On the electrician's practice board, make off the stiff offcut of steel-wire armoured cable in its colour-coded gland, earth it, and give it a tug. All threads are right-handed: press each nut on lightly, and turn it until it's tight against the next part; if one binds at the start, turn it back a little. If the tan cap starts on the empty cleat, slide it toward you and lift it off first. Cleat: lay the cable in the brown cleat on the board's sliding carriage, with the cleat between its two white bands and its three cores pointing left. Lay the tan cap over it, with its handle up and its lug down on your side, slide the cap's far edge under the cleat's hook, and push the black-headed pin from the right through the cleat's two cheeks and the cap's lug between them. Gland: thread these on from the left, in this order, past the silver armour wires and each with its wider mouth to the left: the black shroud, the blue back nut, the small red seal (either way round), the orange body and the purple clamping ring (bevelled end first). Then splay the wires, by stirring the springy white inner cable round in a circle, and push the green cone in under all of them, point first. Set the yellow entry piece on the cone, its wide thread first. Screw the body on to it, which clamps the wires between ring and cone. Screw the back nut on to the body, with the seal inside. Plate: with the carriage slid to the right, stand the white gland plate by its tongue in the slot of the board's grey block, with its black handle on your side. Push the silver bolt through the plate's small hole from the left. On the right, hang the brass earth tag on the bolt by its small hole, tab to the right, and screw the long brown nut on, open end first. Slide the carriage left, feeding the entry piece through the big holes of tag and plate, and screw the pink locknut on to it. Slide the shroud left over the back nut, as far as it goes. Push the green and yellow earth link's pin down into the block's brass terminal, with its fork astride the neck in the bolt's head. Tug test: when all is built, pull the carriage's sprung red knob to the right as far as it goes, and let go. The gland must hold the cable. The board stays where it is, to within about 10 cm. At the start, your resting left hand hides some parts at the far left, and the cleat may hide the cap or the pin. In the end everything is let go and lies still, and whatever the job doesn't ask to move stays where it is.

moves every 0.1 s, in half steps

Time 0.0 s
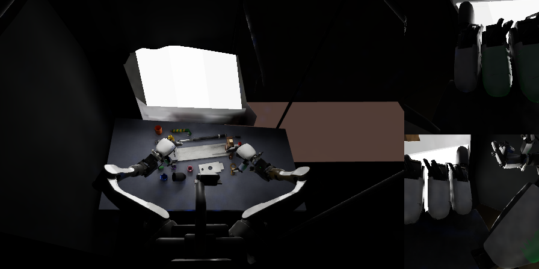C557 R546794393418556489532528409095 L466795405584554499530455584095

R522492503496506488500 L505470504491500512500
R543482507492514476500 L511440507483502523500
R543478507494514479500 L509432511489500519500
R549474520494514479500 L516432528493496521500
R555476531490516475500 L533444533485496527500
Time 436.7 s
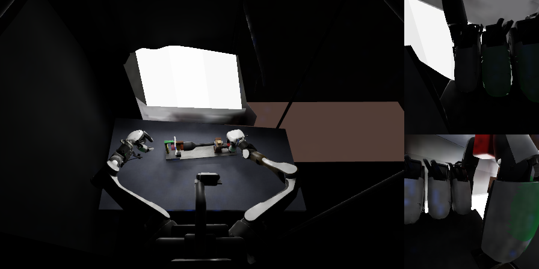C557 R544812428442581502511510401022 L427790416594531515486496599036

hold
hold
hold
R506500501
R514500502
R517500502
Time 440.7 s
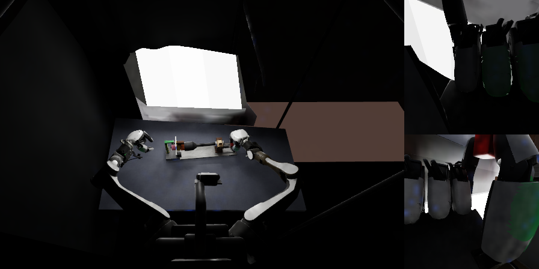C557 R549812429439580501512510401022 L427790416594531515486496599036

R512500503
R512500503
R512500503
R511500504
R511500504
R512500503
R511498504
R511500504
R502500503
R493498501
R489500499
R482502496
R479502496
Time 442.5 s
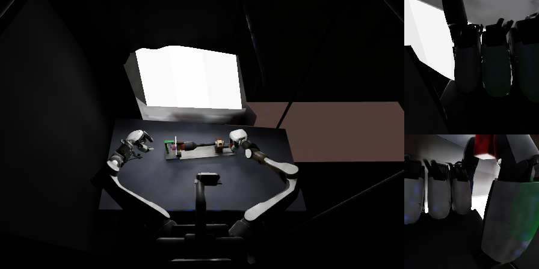C557 R550812429444583503510510401026 L427790416594531515486496599036

R469502493499496506521
R457500488497496510513
R449502484497494510509
R447502483496494511506
R459502486496494508505
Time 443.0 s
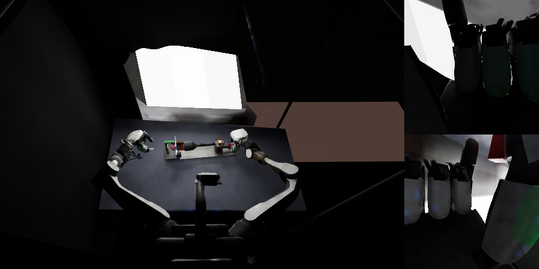C557 R550812430444583504509511401039 L427790416594531515486496599036

R470500491496496505505
R485500497
R494498499
hold
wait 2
R514462499513502500506
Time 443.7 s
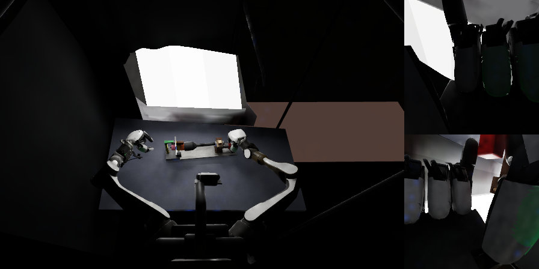C557 R546811429442581503511511401040 L427790416594531515486496599036

R526424498524504499506
R514398495529510495508
R499390496527518492507
R450406488514520492508
R415424482505520491507
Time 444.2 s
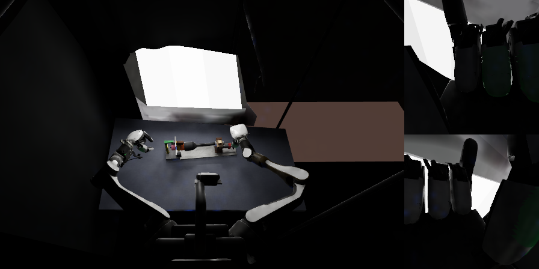C557 R549792429454585524504529405044 L427790416594531515486496599036

R396450480495512494508
R388468480489506493507
R406480487491504492506
R409488490490502490508
R409496490489500486507
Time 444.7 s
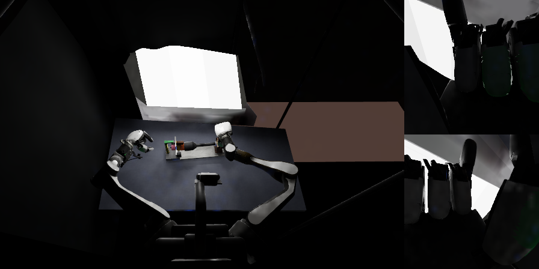C557 R527785425468592521501523403049 L427790416594531515486496599036

R411498490489500489506
R410502491489498489506
R411508493488498484506
R417510494489498486505
R411516490487494487500
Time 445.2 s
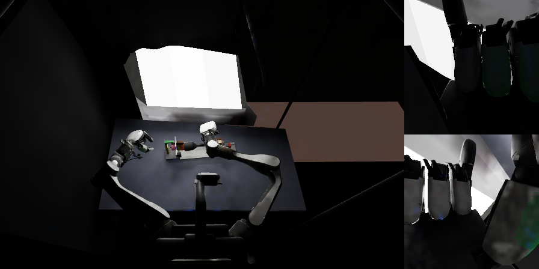C557 R510786424480597512504513401052 L427790416594531515486496599036

R413522489486492485500
R420524491487494487500
R424530490489494489500
R433534492490494487500
R443536491490494487500
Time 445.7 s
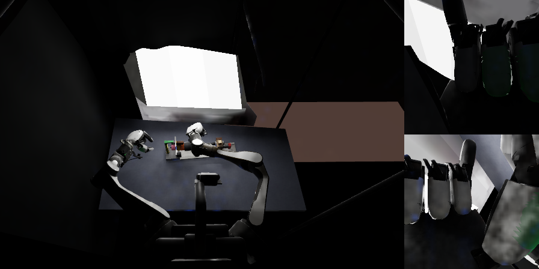C557 R496791423489599504509505401052 L427790416594531515486496599036

R455532492490494490500
R472532494495496496500
R488530497
R499530498
R503518500
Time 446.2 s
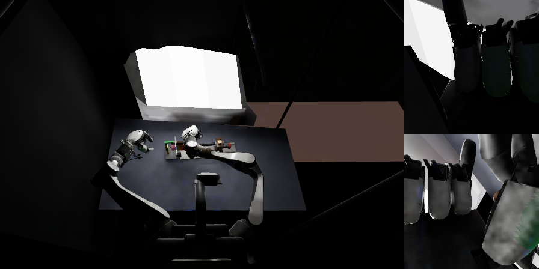C557 R490798422493600499512500401052 L427790416594531515486496599036

R504514502
R501514502
R501518502
R502520499
R502520499
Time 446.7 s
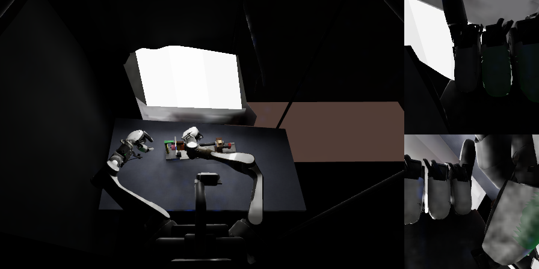C557 R491801422493600499511500401052 L427790416594531515486496599036

R500514500
R500508500499500498482
R501502502499500498482
R501502502500500500488
R500502500500500500495
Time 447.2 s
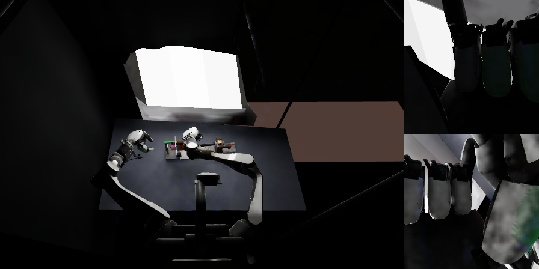C557 R491802422494600500511500401039 L427790416594531515486496599036

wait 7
R496500498
R493500498
R490500497
R490500497
R490500497
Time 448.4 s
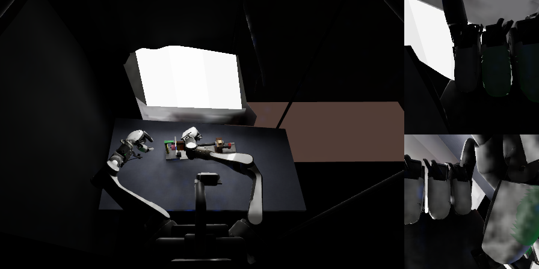C557 R490802422494600500511500401039 L427790416594531515486496599036

R490498497
R490498497
R493500498
R496500498
R496500498
R496498498
R496500498
R496500498
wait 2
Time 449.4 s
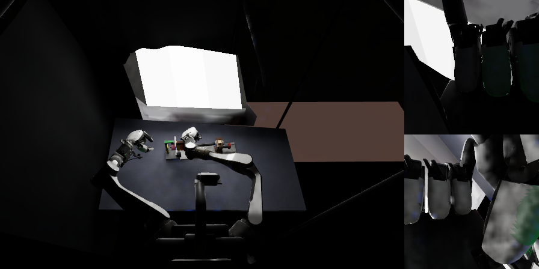C557 R489802422495600500511500401039 L427790416594531515486496599036

R499500498500500500525
R502500499500500500525
R510500500500500500519
R522498506500500500512
R547462509507506509500
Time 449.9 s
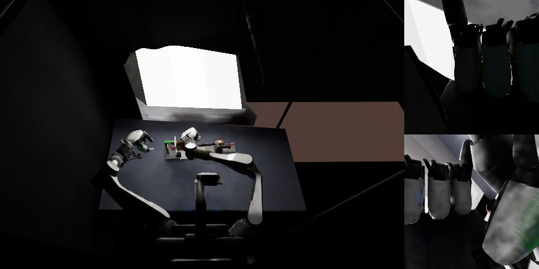C557 R489802421494600499512500401054 L427790416594531515486496599036

R567426511518510519500
R598412518523512523496
R622420524524512522500
R628446525519510518495
R623466521517508515500
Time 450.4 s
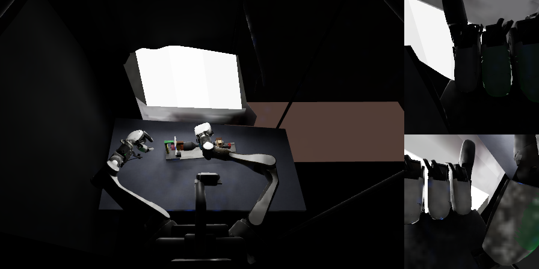C557 R505786423472595514505516401055 L427790416594531515486496599036

R612474520514506515500
R609486517514502515495
R609492517514502515500
R616498516513502513500
R613508516510498513500
